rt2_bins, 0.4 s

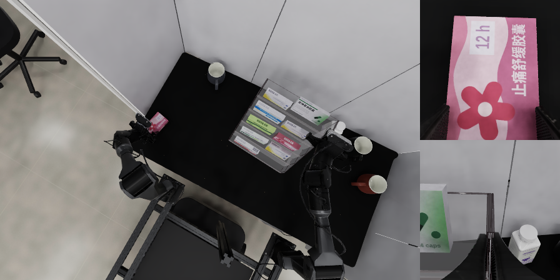R 477 -159 313, 90 -8 -42, -9 -100 0, 2. L 210 511 43, 50 -7 -86, -19 -98 -4, 62. Camera 136 145 1065, 15 8 -98, 47 -88 0

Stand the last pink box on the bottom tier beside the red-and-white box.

0 128 128 128 128 128 128 255 152 48 149 179 113 68 140
